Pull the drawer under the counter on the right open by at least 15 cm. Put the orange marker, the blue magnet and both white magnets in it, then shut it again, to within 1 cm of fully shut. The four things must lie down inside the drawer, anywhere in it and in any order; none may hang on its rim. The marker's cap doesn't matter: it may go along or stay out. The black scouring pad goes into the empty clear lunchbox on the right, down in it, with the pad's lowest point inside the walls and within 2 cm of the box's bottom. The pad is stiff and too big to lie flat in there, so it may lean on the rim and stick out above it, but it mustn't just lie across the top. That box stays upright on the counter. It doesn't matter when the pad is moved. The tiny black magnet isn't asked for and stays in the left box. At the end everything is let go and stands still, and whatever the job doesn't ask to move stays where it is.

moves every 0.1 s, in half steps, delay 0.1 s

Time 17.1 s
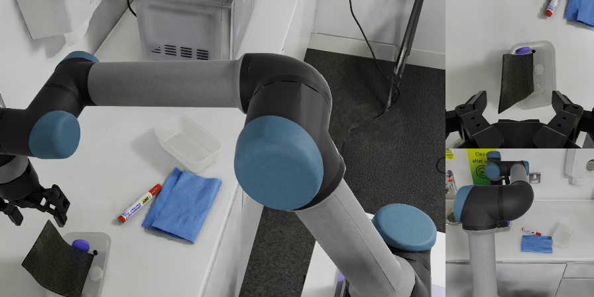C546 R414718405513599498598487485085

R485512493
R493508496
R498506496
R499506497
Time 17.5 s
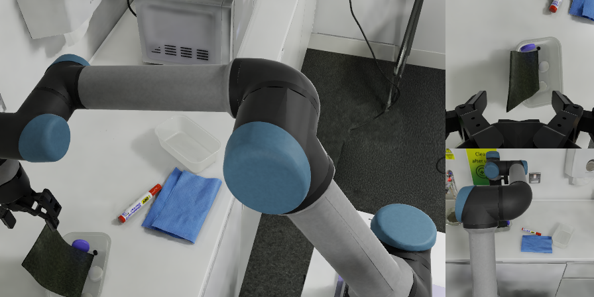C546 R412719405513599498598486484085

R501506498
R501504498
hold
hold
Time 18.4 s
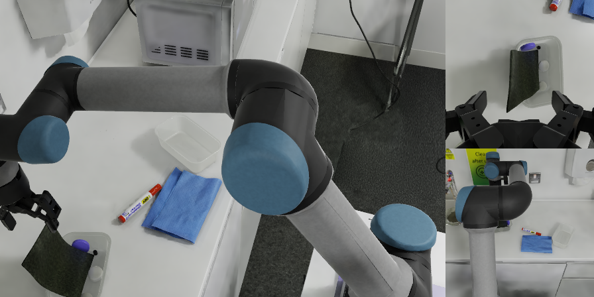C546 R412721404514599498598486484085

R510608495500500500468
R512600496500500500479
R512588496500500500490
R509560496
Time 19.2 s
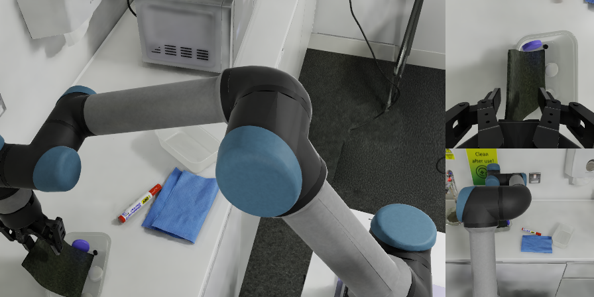C546 R414737404514599498598486484050

R518482502500500500484
R518478502500500500466
R518476502500500500466
R513480501500500500464
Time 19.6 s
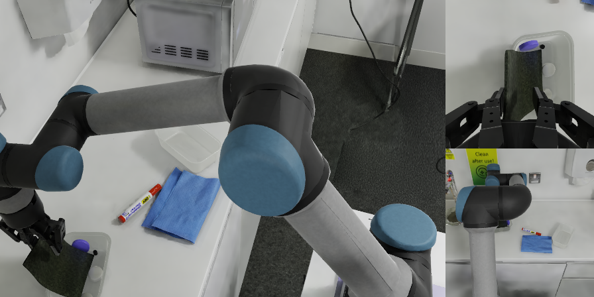C546 R415735403514599498598486484034

R511484502500500500466
R508488503500500500480
R505490503500500500484
R503492502500500500494
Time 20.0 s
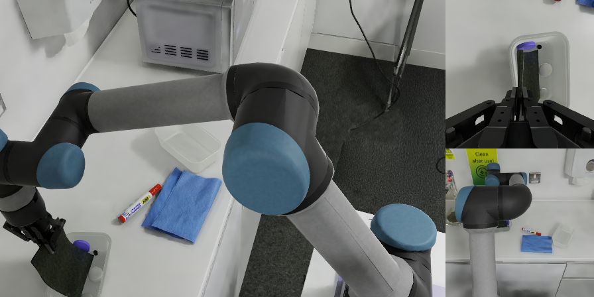C546 R416734403514599497598485484006

R503494502500500500494
R502496501502500501494
hold
hold
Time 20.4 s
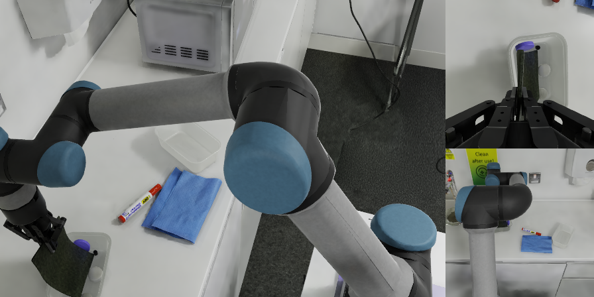C546 R417733404514599498598486484006

hold
R497470501
R498440499
R500398500
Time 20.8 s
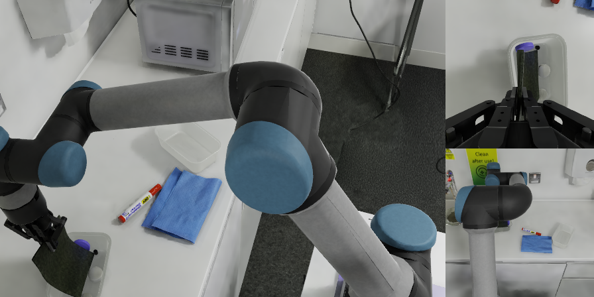C546 R417732404514599498598486484006

R499364502
R522366537499490497494
R544378572501478494494
R574418616504466490494
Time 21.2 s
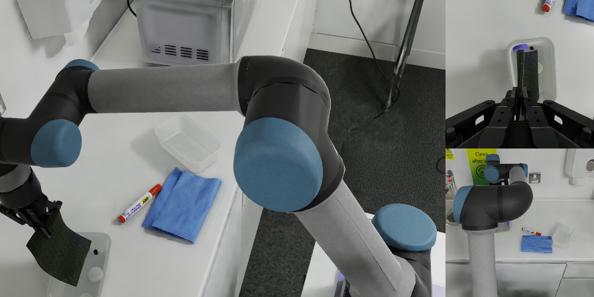C546 R418717406515599498598485485006

R596454649503458488494
R611482673504452486494
R621500684505448484494
R627510690506446483494
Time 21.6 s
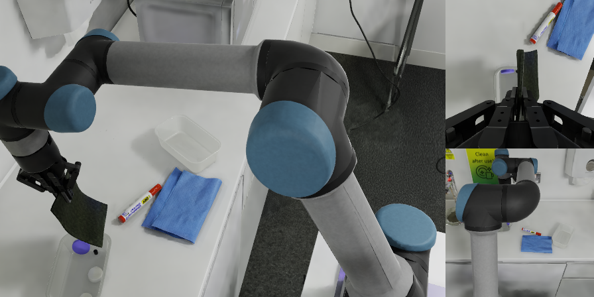C546 R430712424520598503598480503006

R628516692506446483494
R629518693506446483494
R628518695506446483494
R628518695504446482494
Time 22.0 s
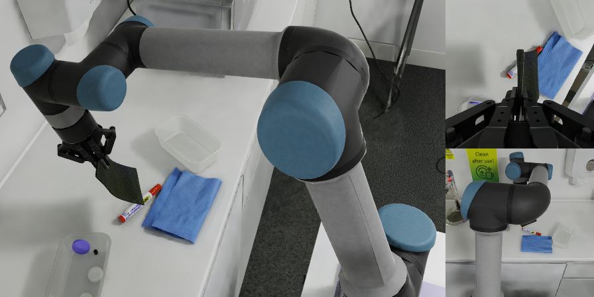C546 R445714447525596511593473524006

R628518695504446482494
R623518685504448482494
R618518674505450484494
R600514647504458486494
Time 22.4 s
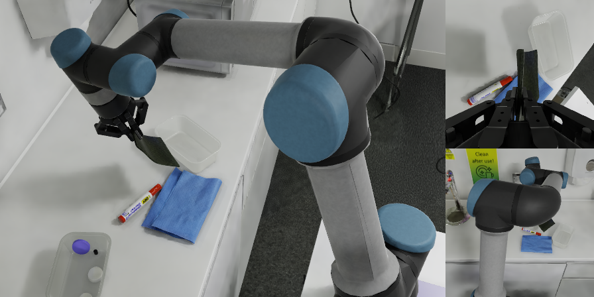C546 R460716470528594519583466543006

R582512622505466489494
R558508588503476492494
R539506559501484494494
R523504535500490496494
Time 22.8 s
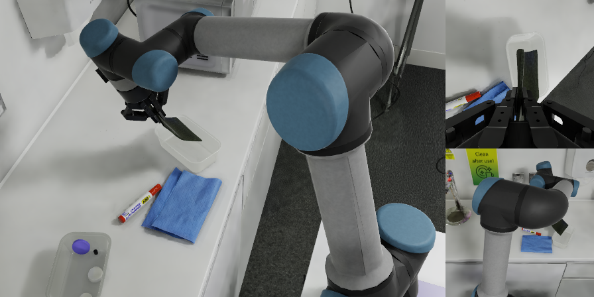C546 R469717484529592525575462554005

R512504519
R505502510
R502502504
hold
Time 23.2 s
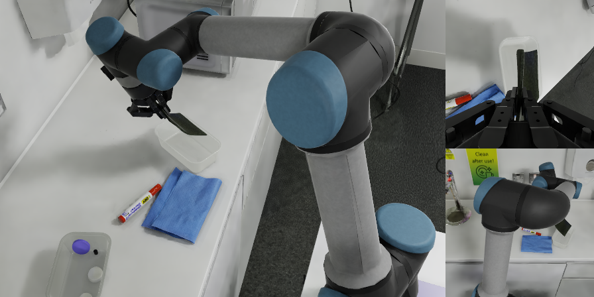C546 R471717486530592525574461555005

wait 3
R502526501500498500494
R504550505
R504576505500496500494
R506594506
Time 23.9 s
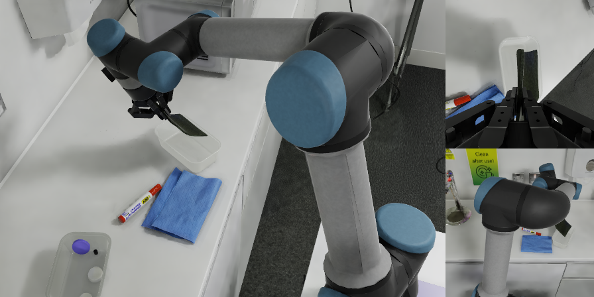C546 R471720487530592526573461556005

R505600503
R503600502
R503584499
R501568498
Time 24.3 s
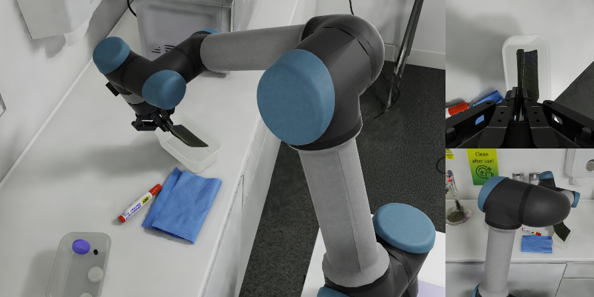C546 R471732487529592526573461557005

R501546498
R500528500
R500518500500500500540
R500510500500500500540
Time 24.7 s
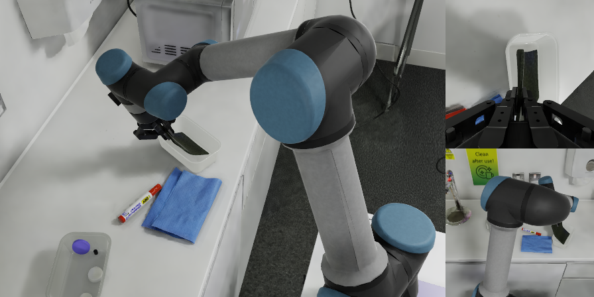C546 R471736487529592526573461557005

R500508500500500500540
R501506498500500500540
R501504498500500500528
R501502498500500500513
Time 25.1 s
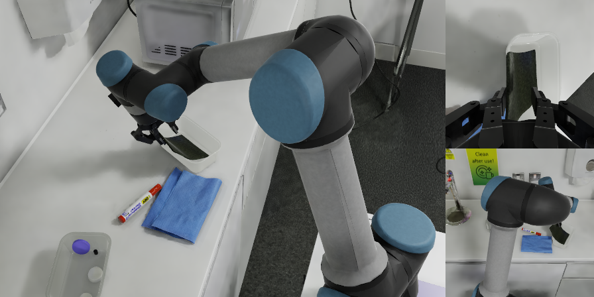C546 R471737487529592526573461557045

hold
hold
R489470491
R480440483
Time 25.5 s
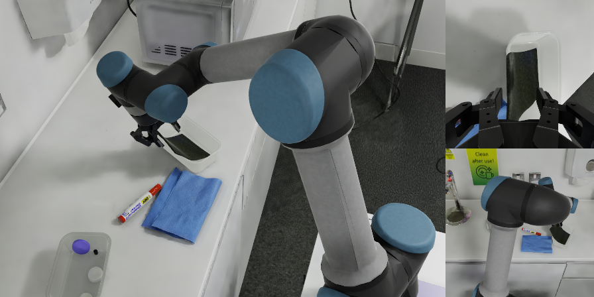C546 R472737487529592526573461557046

R493408484497504508500
R509384489496508518500
R562404515493518538509
R608430539491526553509
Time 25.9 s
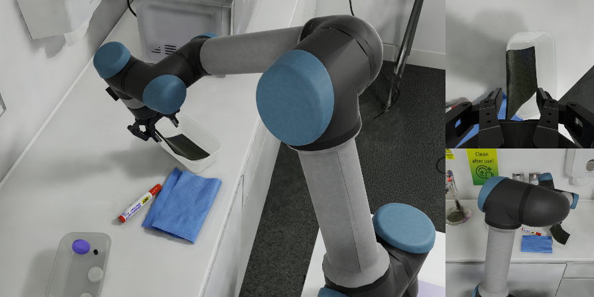C546 R472728485526594524575465556046

R649462560488532565515
R674484573486536571515
R687496578487538574512
R692502582486538576511
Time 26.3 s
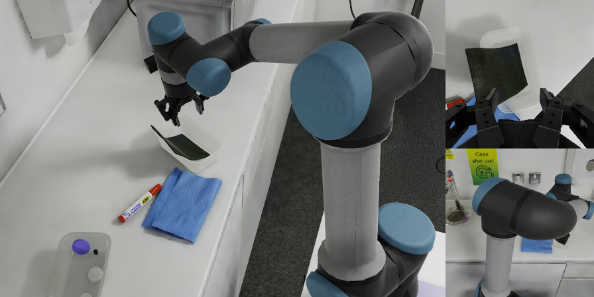C546 R490725493503599516588490546060

R694504583486540576512
R695504584486540576511
R695504584487540577512
R695504584487540577512
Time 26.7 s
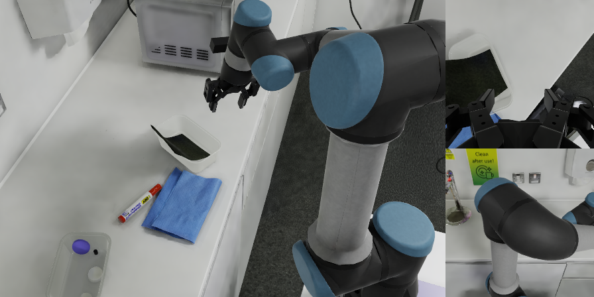C546 R514726503474596510593522530071

R689522582486542583514
R682542582486546588513
R650584572486544583508
R622622562486542579507
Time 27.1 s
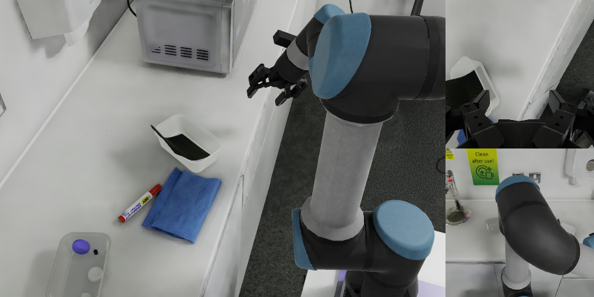C546 R536731513445583511584554511084

R577658546488536568500
R542682531488532561500
R513688520491528553500
R497686512490524546500
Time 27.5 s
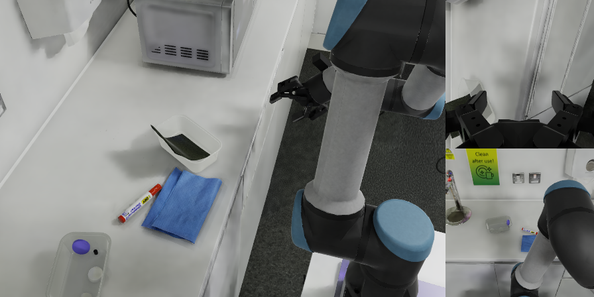C546 R545750519426565517566575496084

R490662505493520538500
R487640502494518532500
R490604501495514523500
R493576500497510517500
